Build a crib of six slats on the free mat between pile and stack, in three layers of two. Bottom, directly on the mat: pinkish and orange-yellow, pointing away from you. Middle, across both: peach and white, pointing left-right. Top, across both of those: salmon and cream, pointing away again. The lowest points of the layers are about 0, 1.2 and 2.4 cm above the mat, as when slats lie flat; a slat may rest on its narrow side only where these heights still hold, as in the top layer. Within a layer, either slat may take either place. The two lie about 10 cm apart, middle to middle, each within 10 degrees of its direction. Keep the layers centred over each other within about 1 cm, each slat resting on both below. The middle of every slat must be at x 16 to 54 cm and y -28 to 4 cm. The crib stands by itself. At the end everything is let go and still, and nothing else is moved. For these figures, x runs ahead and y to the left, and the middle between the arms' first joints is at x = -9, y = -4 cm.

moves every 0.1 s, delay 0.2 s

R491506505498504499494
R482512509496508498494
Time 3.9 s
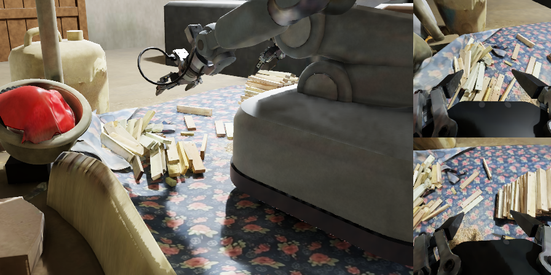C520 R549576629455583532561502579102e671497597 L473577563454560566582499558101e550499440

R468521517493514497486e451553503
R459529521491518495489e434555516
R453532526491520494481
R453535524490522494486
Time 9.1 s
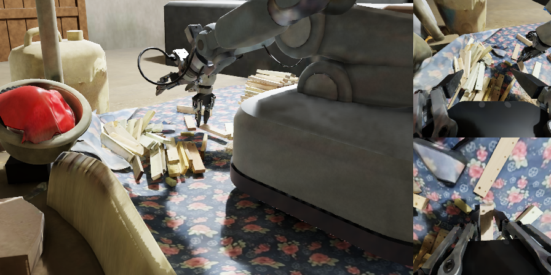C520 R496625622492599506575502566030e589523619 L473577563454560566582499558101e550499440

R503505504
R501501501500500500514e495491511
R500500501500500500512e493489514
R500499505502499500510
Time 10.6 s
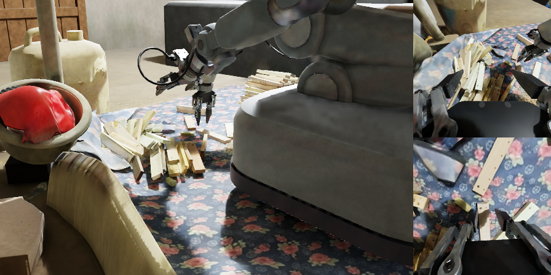C520 R498620623495600506581500559041e588517628 L473577563454560566582499558101e550499440

R548496512494528498500
R549497509494527497500
R539497507495522498505
R531498505496517499505
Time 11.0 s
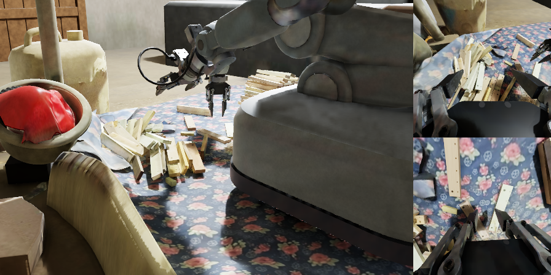C520 R514615627499600499597501522041e601516631 L473577563454560566582499558101e550499440

R516499501497509499500e514495505
R506500500499503499500e504495505
hold
hold
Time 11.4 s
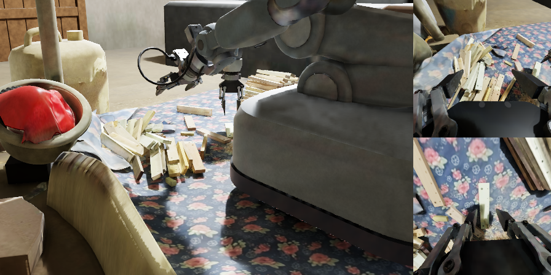C520 R524615629500600495600500502045e611515632 L473577563454560566582499558101e550499440

hold
R500509500
R500518500
R501528498
R502533497499501500500 Le487498493
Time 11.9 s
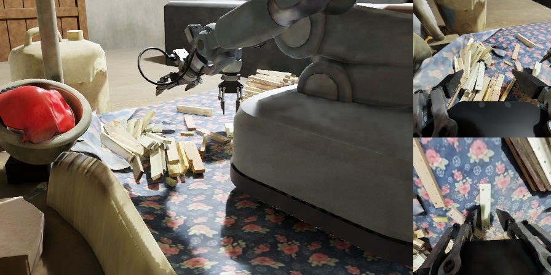C520 R523617630500600495600501502045e610515632 L473577563454560566582499558101e550499440

R504527498 Le485497492
R505520498
R502510498499500499460
R502504497499500499460
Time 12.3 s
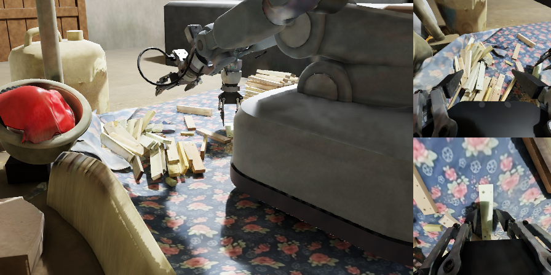C520 R523627630499600495600501501045e608517629 L472577562454560565581499558101e547498438

R501501498500500499464
R501501498500500500470
R501501498500500500470
R501501498500500500470
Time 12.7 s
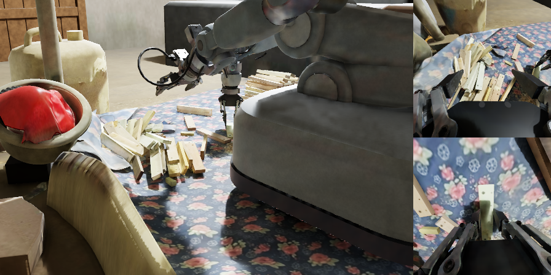C520 R524628629500600495600500501030e607517629 L473577563454560566582499558101e547498438

R501494498
R501488498
R499477508499502500490
R496468519499505500490e503487516 Le492499496
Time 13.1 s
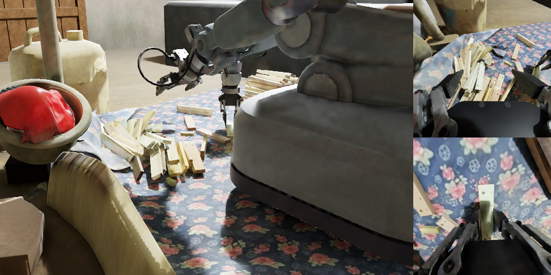C520 R524627629500600495600500501030e608517630 L473577563454560566582499558101e546498438

R491468539500509501490e498484519 L509507506496504499493e484503498
R488473549501511501490 L519515513492509498493
R491477552501512500490 L530525523487515496479
R492478551500512500490 L537532528483520495483
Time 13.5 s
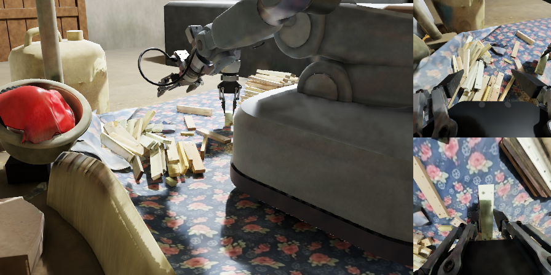C520 R522616638499600494600500493030e608513635 L475579564457563565584501555098e542500438

R494483541500510500490 L537534529481522495472
R496487532500508500490 L534535527481523495480
R498494514500504499490e495490510 L528536524481523495471
R499497505e497490509 L523543513476527497480e308477586
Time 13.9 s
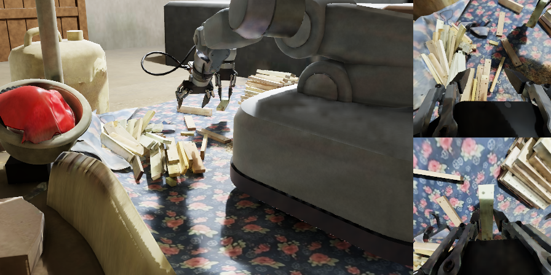C520 R519608656498600495598501478030e605509639 L490592574479580556595504531071e523509446

L516546504475527498476e342465607
L505547496474526499485e374458616
L488536489480518503491e417464585
L477522489487510505500e453473551
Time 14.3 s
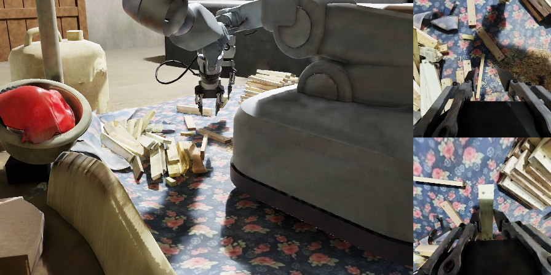C520 R519607658499600495597500476030e604506641 L505602583501590543600497504041e474508468

L480507496496503505500
L499501498
L502501499
L502500500
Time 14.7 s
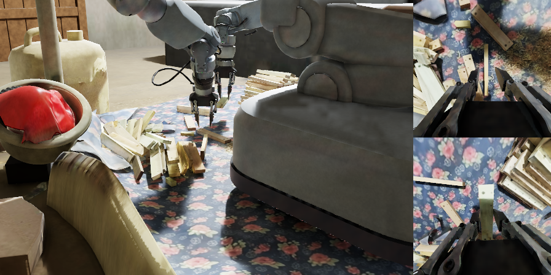C520 R519607658499600495597500476030e604506641 L500610580501596529600501492035e457500487

L502500499
L502500499
L502500500
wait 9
L500509498
L499519496
L499528494
L498532495e496501517
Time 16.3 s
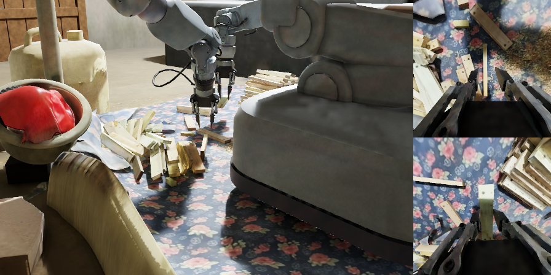C520 R519607658499600495597500476030e604506641 L501612580502595530600501492035e457500487

L498526497e493498520
L495519498
L496509500500500500465
L498504500500500500465
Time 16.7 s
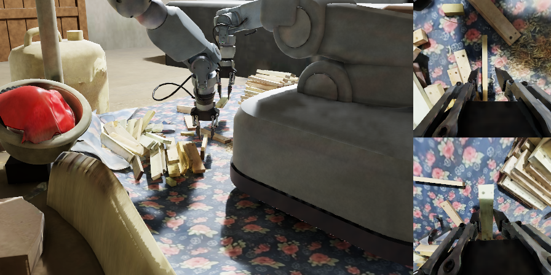C520 R519607658499600495597500476030e604506641 L501622579502596529600500492035e456501492

L498501500500500501477
L498500500500500501489
L498500501500500500489
L498500501500500500489
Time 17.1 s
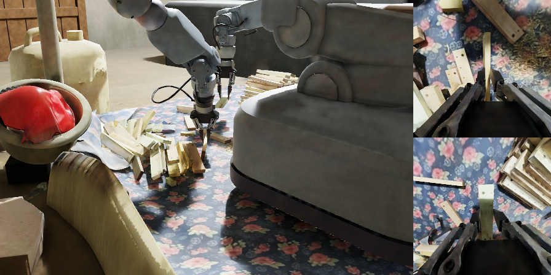C520 R519607658499600495597500476030e604506641 L501623579502596529600500492012e456502493

L498495500
L498491500
L498485502e489487505
L498481503e487484507
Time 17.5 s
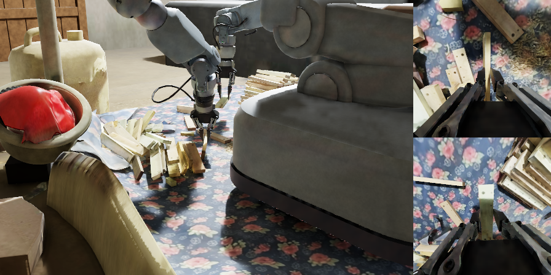C520 R519607658499600495597500476030e604506641 L501623578502596528600500492012e456501493

L498487503
L499495501
hold
hold
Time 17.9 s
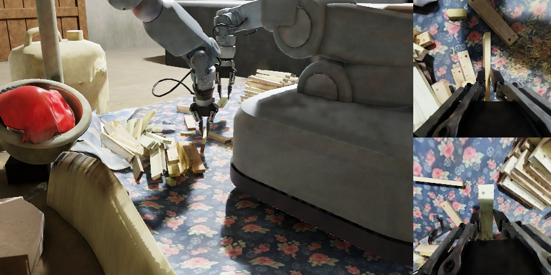C520 R519607658499600495597500476030e604506641 L500618579502596529600500492012e453497494

hold
L504500510502496496490
L510500521504491491490
L515501537506485486490
L518501545507481482490e509515511
L519501550507479481490e513519511
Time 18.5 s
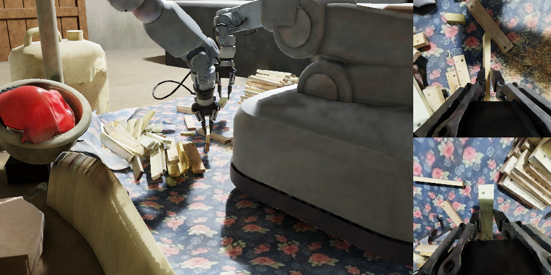C520 R519607658499600495597500476030e604506641 L504617584509594533600491501012e454499495

L517503549507478481490
L519503550507478480490
L518504548507478480490
L518503549508478480490
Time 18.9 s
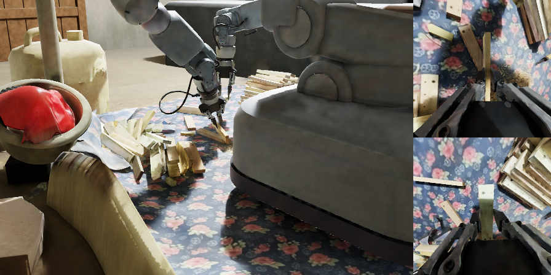C520 R519607658499600495597500476030e604506641 L514617604523586546588461527012e460507499

L518504547507479480490
L514509537505483484490e535527507
L509513529504486488490e534524506
L502518513502491494490
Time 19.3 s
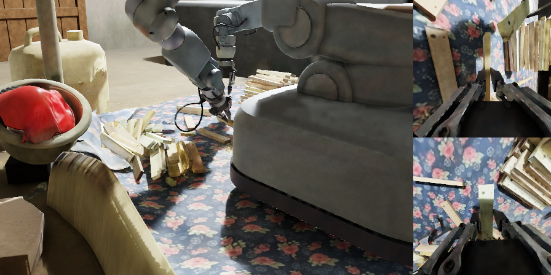C520 R519607658499600495597500476030e604506641 L523617624531572562562435544012e471517503

L498520504500497498490
L496514500
L497507500
L498502500500500501514
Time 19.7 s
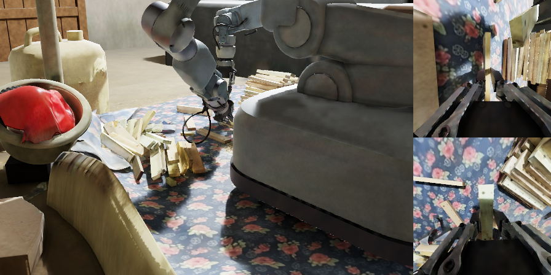C520 R519607658499600495597500476030e604506641 L525623629531568567552429548012e479522505

L498502499500500501513
L496501497500500501511
L495501495
L492501492
